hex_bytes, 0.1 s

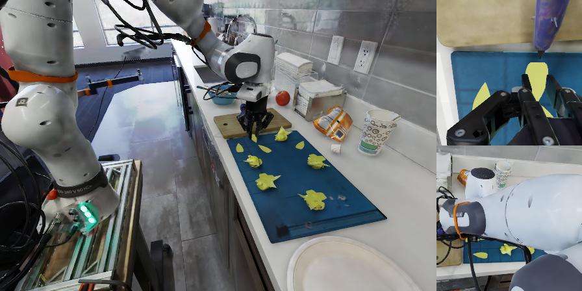R 119 423 704, -2 100 3, 98 1 18, 24. Camera 451, -2 55 83, 100 4 0

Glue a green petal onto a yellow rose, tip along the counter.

81E7FF8067F27FD7FEFF7
